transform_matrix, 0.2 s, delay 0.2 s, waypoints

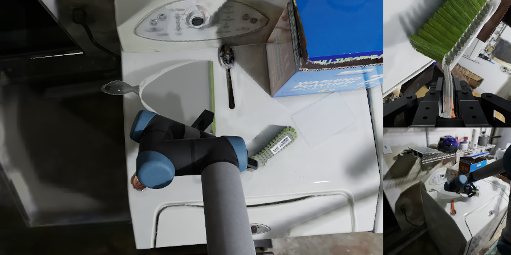R 405 -78 75, -35 -88 -33, 36 -45 82, 10. Camera 378 64 928, 15 0 -99, -6 -100 0
matrix: 0.866 0.361 -0.347 0.405 -0.167 -0.445 -0.880 -0.078 -0.472 0.819 -0.325 0.075; gripper: 0.010

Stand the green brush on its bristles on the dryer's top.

matrix: 0.865 0.364 -0.346 0.405 -0.166 -0.444 -0.881 -0.078 -0.474 0.819 -0.323 0.074; gripper: 0.043
